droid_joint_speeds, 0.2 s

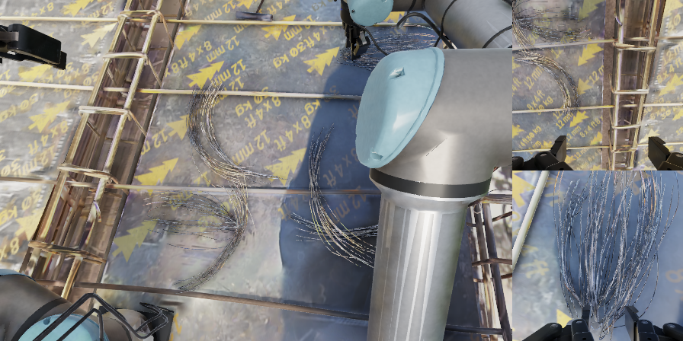R joints 96 -42 64 -114 -97 256, 775 -130 60, 5 -12 -99, -95 -33 0, 41. L joints 72 -127 113 -102 -81 -15, 370 366 423, 46 2 -89, 1 100 3, 87. Camera 79 1 767, 41 10 -91, 13 -99 -6

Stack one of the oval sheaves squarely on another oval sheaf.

[0.00, 0.01, 0.05, -0.07, -0.01, -0.03, 0.99, 0.00, 0.00, 0.00, 0.00, 0.00, 0.00, 0.00]
